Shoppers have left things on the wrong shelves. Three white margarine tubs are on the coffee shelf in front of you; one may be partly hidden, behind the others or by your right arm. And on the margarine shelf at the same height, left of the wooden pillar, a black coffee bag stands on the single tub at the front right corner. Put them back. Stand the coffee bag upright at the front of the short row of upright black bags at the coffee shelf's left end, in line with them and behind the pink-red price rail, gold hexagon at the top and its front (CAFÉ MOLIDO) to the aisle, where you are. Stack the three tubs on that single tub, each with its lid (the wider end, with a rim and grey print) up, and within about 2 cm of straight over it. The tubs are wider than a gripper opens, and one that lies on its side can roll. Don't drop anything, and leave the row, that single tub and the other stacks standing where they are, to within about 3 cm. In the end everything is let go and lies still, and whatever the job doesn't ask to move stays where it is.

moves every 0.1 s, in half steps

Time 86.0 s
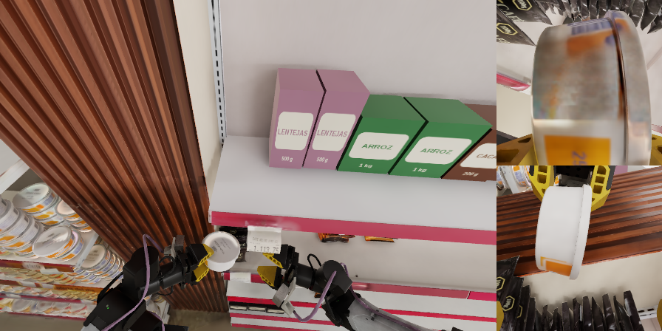C545 R507654308405494529510401513093 L473655311582530549516406530048

R506514502492500498500 L489500496496500505490
R506514502492500498500 L490498497
R506514502492502498500 L497500495
R504512501494502498500 L500504494
R502508501 L502508494
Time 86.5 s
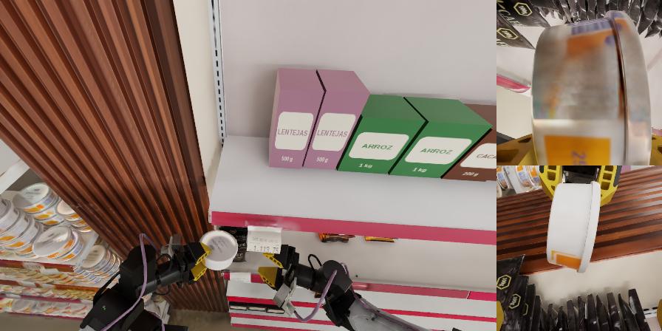C545 R508655308405496529509401515093 L471653311581530550516406530048

R501504503 L502508494
L501506496
L501506496
L501504498
hold
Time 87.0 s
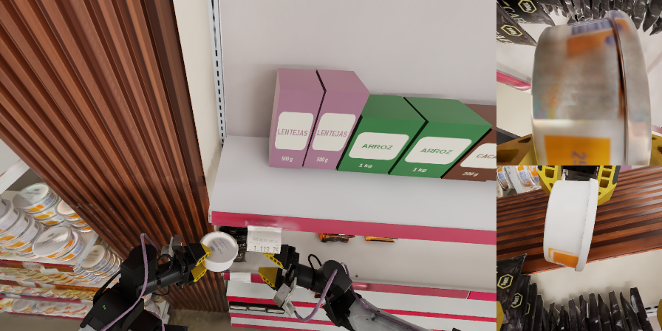C545 R508656308405496530509402515093 L471654311581532549518407531048

hold
hold
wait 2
R512502508489508503500 L491508489492502504490
R525504519479516506500 L483518480487504508490
R543504529469528511500 L455522475478500516490
